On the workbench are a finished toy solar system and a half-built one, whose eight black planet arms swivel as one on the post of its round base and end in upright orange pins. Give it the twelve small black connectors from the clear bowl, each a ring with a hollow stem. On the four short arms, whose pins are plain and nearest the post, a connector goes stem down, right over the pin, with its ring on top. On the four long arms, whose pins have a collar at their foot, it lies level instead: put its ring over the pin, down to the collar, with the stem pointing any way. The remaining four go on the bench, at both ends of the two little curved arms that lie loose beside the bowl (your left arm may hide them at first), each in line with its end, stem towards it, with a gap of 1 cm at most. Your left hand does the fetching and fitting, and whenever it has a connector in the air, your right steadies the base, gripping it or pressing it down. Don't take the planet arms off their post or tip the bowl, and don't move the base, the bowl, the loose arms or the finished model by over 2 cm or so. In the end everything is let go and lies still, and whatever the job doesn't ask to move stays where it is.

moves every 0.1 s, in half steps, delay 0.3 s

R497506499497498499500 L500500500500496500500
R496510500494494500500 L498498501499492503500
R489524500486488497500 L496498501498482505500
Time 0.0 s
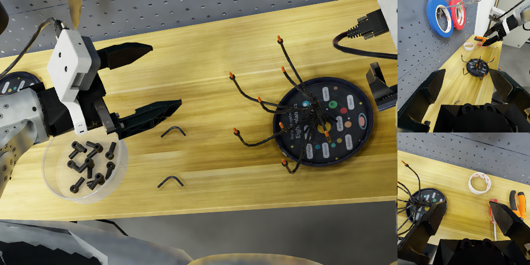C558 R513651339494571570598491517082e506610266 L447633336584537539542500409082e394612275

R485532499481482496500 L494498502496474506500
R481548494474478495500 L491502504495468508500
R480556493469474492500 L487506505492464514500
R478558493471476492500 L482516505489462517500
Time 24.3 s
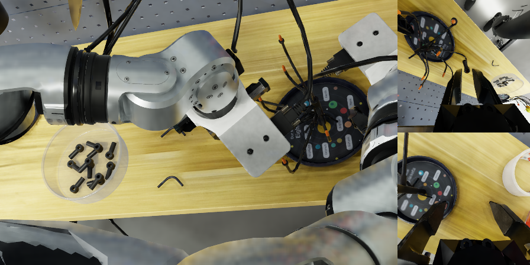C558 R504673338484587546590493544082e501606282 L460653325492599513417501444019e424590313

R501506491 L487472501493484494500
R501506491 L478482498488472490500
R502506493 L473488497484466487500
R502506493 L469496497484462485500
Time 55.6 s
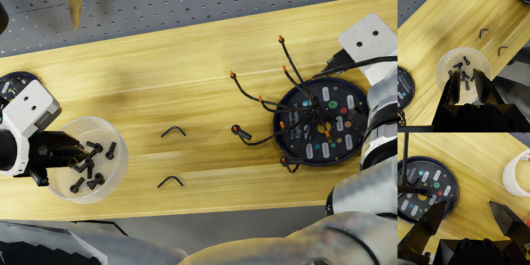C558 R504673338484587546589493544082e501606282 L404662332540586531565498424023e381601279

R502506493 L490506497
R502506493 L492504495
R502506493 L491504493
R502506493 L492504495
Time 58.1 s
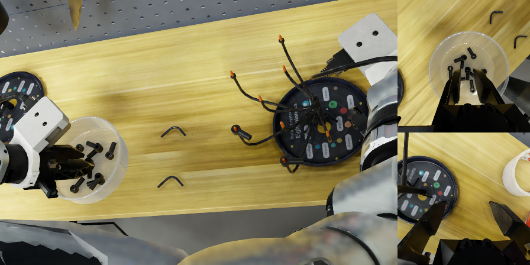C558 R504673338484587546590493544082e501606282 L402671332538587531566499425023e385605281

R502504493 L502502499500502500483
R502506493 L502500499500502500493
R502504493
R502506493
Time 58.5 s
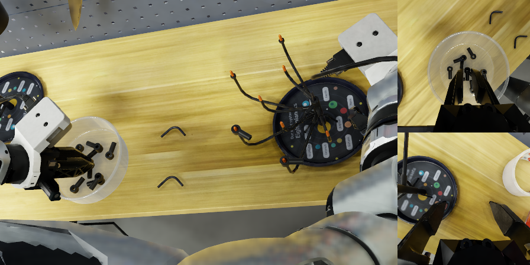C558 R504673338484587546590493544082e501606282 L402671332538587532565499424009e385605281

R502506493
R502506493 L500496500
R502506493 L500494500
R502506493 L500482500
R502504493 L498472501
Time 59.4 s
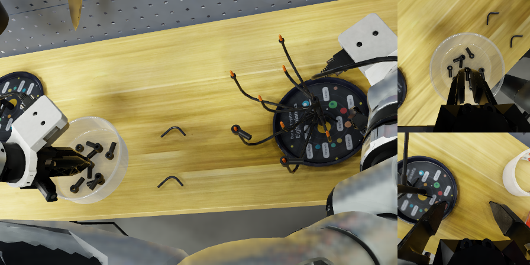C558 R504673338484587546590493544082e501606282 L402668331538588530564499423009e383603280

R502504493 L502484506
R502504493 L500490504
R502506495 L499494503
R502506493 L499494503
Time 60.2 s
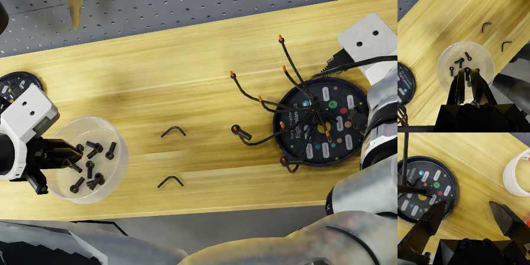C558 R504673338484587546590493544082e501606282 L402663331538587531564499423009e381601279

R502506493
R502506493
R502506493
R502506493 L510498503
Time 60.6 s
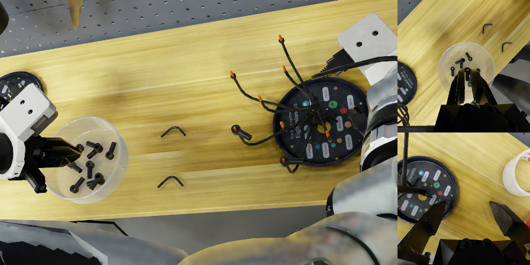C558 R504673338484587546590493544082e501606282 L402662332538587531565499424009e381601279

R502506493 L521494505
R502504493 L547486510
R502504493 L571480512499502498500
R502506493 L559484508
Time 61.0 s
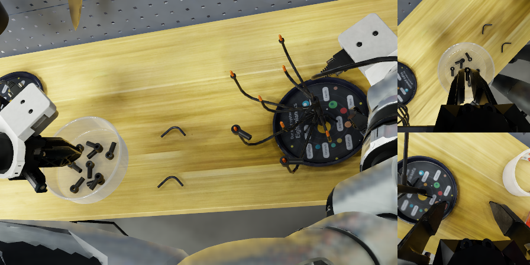C558 R504673338484587546590493544082e501606282 L403662332538587531565499424009e381601279

R502506493 L558486506
R502506493 L566484509497504499500
R502504493 L579478511
R502506493 L577478511
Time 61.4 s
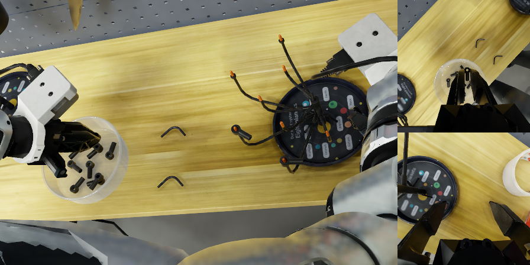C558 R504673338484587546590493544082e501606282 L413659334538587531565499424009e384603282

R502504495 L578480509496504501500
R502506493 L577480511
R502506493 L576482510498504501500
R502504495 L576482510498506501500
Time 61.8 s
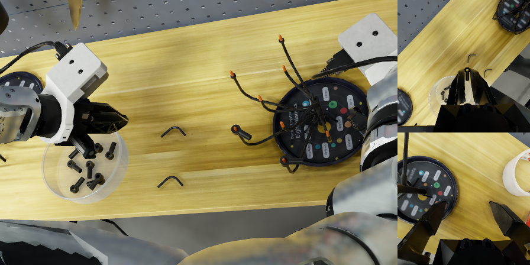C558 R504673338484587546590493544082e501606282 L427654338540587530563498422009e389605288

R502506493 L575480512498506501500
R502506493 L576480514497506503500
R502504493 L571484512497504503500
R502504493 L564486510498504505500
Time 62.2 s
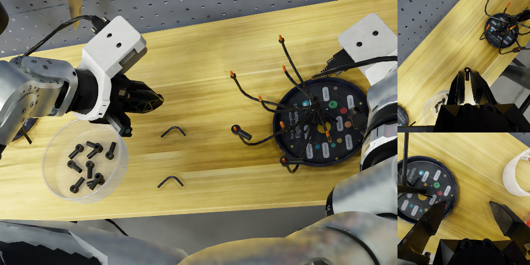C558 R504673338484587546590493544082e501606282 L441650340542586528560496420009e398606295

R502504495 L544490509
R502506495 L538490509501504504500
R502506493 L535492508
R502504493 L540490508503506501500
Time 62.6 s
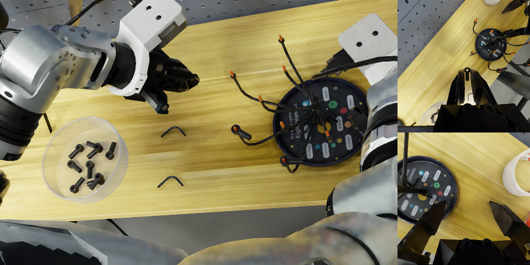C558 R504673338484587546590493544082e501606282 L452647342542587525559495419009e407606300

R502504495 L533492509503506501500
R502504493 L529492508503506501500
R502506493 L521494505
R502504495 L521494505
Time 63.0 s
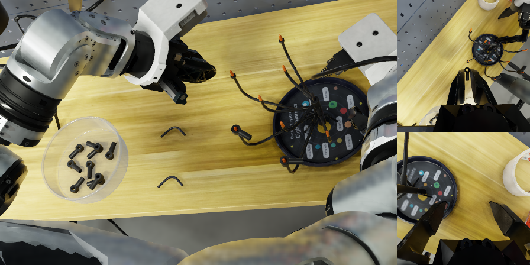C558 R504673338484587546590493544082e501606282 L457646343542588524558495419009e411605303

R503506492 L524496506505504502500
R502506493 L524496506505504502500
R502504495 L517500506507502502500
R502504493 L512502504507502502500
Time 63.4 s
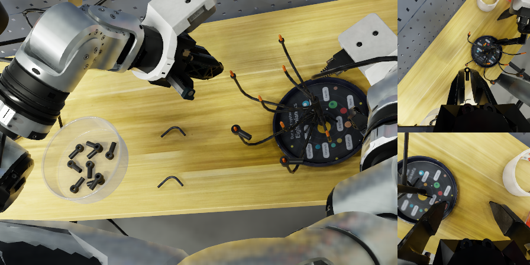C558 R504673338484587546590493544082e501606282 L459646343542588523558494418009e413604303

R502506493 L512500504507502502500
R502504495 L510498503505502502500
R502506493 L511498502505504502500
R502506493 L511496502
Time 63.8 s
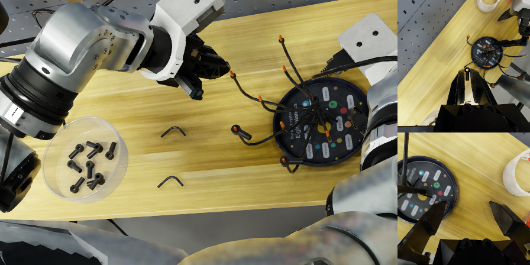C558 R504673338484587546590493544082e501606282 L460647344541588525558496419009e415604303

R502504495 L511496502
R502504495 L511494502
R502506493 L510494503
R502506493 L507496502
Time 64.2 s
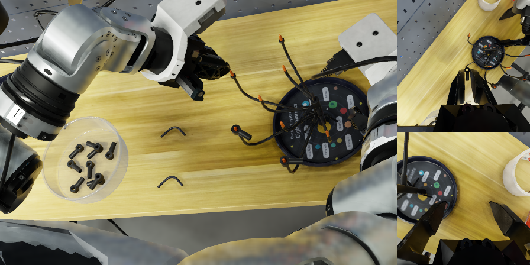C558 R504673338484587546590493544082e501606282 L460647344540588526558497419009e415604303

R502504493 L503498501
R502504495
R502504495
R502506493
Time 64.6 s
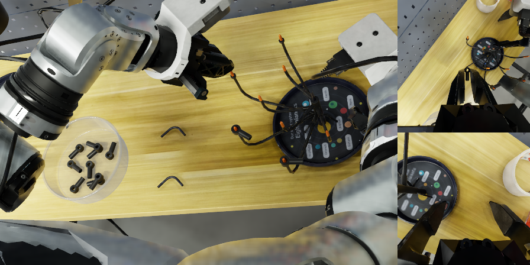C558 R504673338484587546590493544082e501606282 L461647344540588526557498418009e416604303

R502506493
R502506493
R502504493
R502504493 L496500501
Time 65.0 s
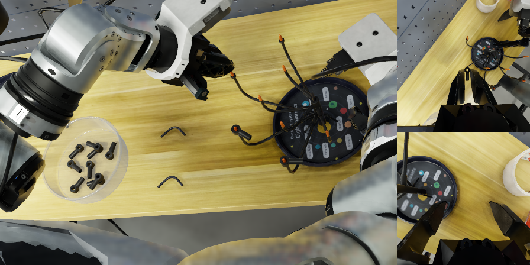C558 R504673338484587546590493544082e501606282 L461647344540588526557499418009e415604303

R502504495 L494504502
R502506495 L494506502
R502506493 L498508501
R502506493 L497512497500498500500
R502504495 L497512497
R502504493 L499510496
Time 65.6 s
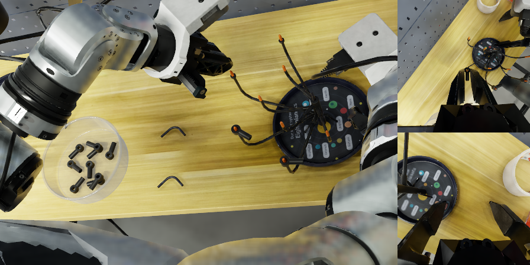C558 R504673338484587546589493544082e501606282 L461647345540587527557499418010e415604303

R502504493 L502506499
R502504495 L501510497
R502506493 L499512498
R502506493 L499512498
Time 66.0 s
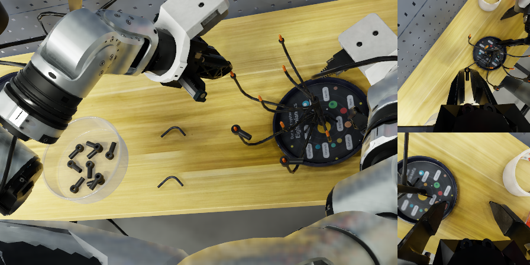C558 R504673338484587546590493544082e501606282 L460648345540587528557500418010e415605303

R502504495 L499512498
R502504495 L500512496
R502506493 L500516496
R502504495 L500518496
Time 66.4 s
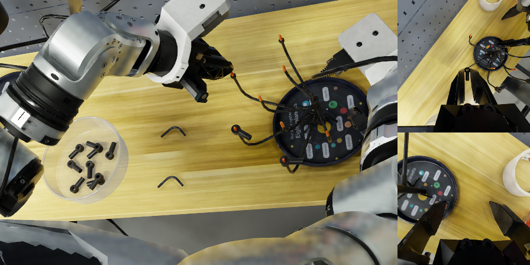C558 R504673338484587546590493544082e501606282 L460650345540587528557500418010e415605303

R502504495 L500520496
R502506493 L500500500500500500500
R502506493 L500500500
R502504495
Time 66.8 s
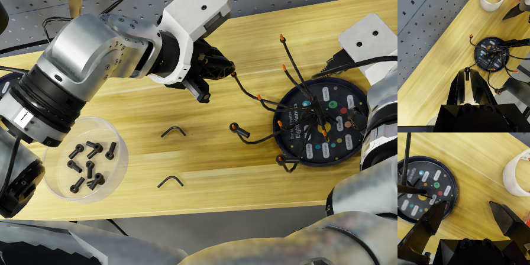C558 R504673338484587546590493544082e501606282 L461650346541586530557501418010e415605303

R502506493
R502506493
R502504495
R502506493
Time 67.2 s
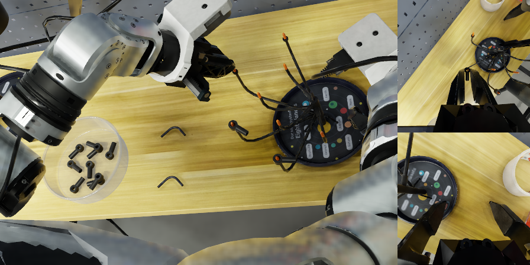C558 R504673338484587546590493544082e501606282 L461650346541587529557501418010e415605303

R502506493
R502504495 L499496498
R502506493 L499492498
R502504493 L500482496499502498500
R502504493 L499474496497502497500
R502504495 L498474494494502496500
R502506495 L496478491492502497500
R502506493 L498490490493500498500
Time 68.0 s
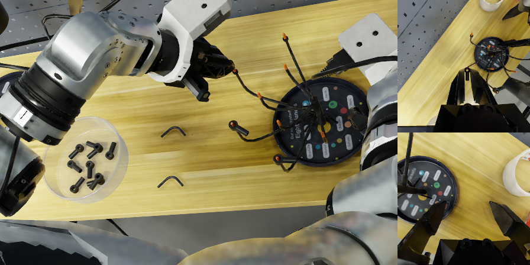C558 R504673338484587546590493544082e501606282 L461648346541587528556500417010e415605303

R502504495 L498496494
R502504493 L499502498500498500500
R502504493 L500504500503498501500
R502504495 L500504500
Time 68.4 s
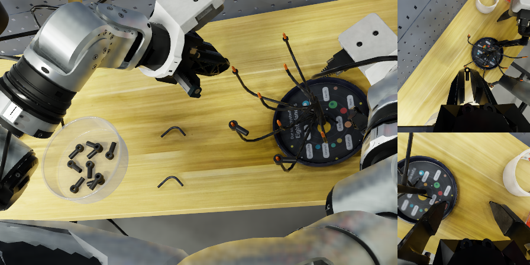C558 R504673338484587546590493544082e501606282 L460646344542587525556497417010e414604304

R502506493
R502506493
R502506495
R502504495
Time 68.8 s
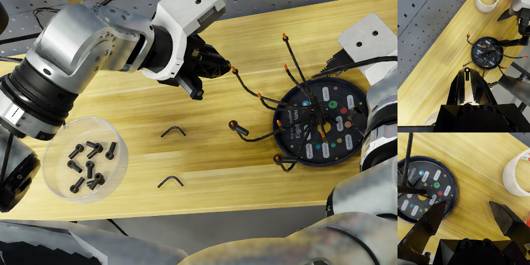C558 R504673338484587546590493544082e501606282 L460647344541587525556497417010e414604303

R502504493
R502504493
R502504495
R502506495
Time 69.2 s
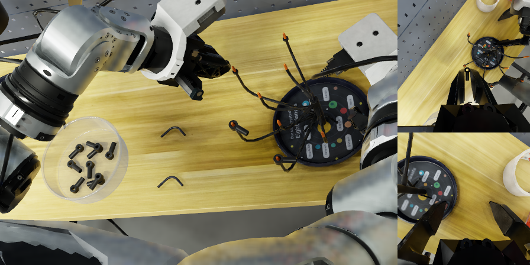C558 R504673338484587546590493544082e501606282 L460647344541587526557498418010e414604303

R502506493
R502504493
R502504495
R502504495
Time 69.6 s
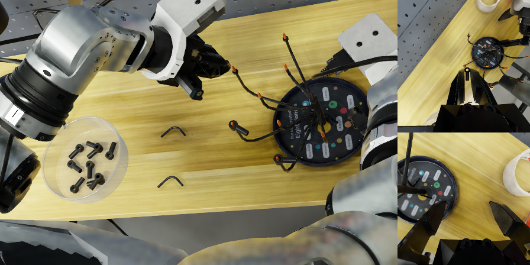C558 R504673338484587546589493544082e501606282 L460647344541587526557498418010e414604303

R502506495
R502506493
R502504493
R502504495 L501502504
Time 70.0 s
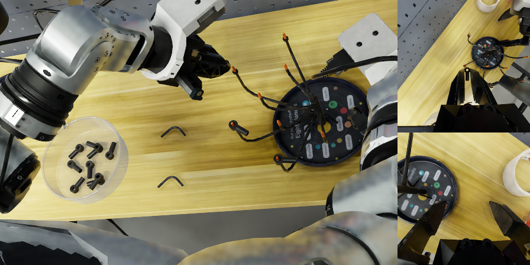C558 R504673338484587546590493544082e501606282 L460647344541587526557498418010e414604303

R502504495 L503502507503500501500
R503506492 L504504509
R502504493 L504504511503500503500
R502504495 L503506507
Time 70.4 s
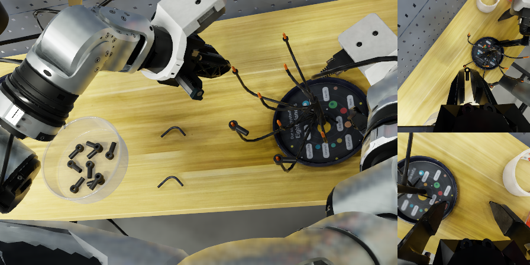C558 R504673338484587546590493544082e501606282 L460647344541587526557498418010e415604303

R502506495 L500506506
R502506493 L499506503501498502500
R502504493 L501506502
R502504495 L501506502
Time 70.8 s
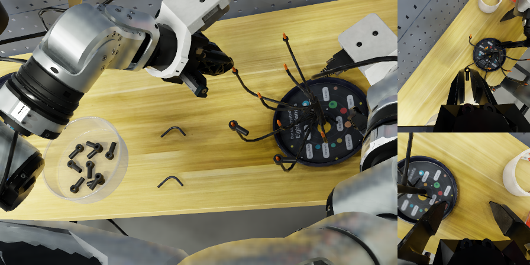C558 R504673338484587546590493544082e501606282 L461648346540587527557499418010e416604304

R502504495 L496506501501500502500
R502506493 L498506501
R502504495 L498508501
R502504495 L498510501
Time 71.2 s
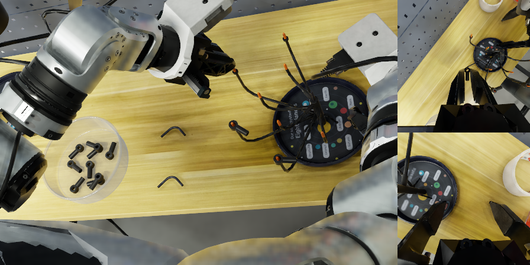C558 R504673338484587546590493544082e501606282 L461649346540587528558500418010e416604303

R502506493 L499510498
R502504493 L499510498
R502504495 L500510500
R502504495 L500514500
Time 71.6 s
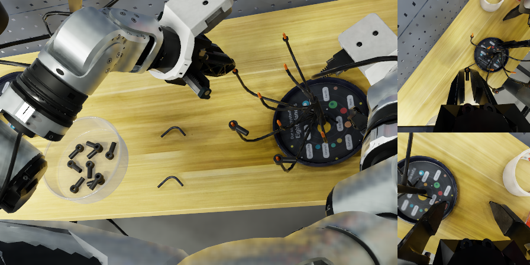C558 R504673338484587546590493544082e501606282 L461650346540587528558500418010e416604303

R502506493 L499516498
R502506495 L497516499
R502504495 L497514499
R502506493 L498510501
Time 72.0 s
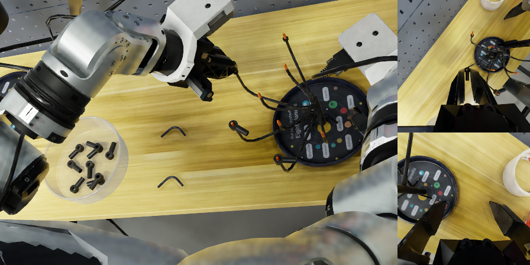C558 R504673338484587546590493544082e501606282 L461652346540587528558500418010e417605303

R502504493 L499506498
R502504495 L499504498
R502504495
R502506493
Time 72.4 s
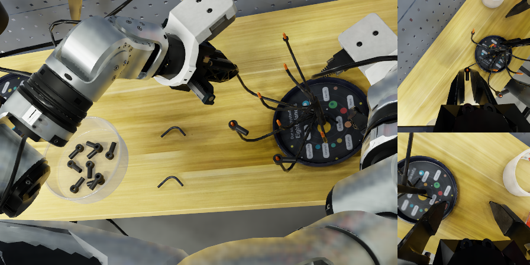C558 R504673338484587546590493544082e501606282 L461653346540587528558500418010e417605303

R502506493
R502504495
R502504495
R502506493 L499502498501500502508
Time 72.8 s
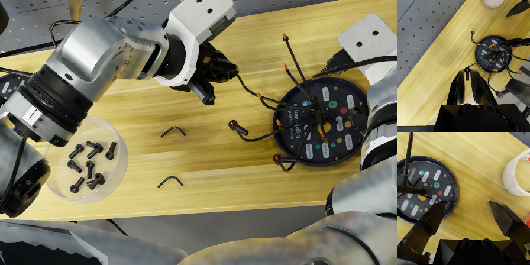C558 R504673338484587546590493544082e501606282 L461653346540587528557500418010e417605302

R502504495 L499502498501500502508
R502504495 L499500498500500500506
R502506493
R502506493
R502504495
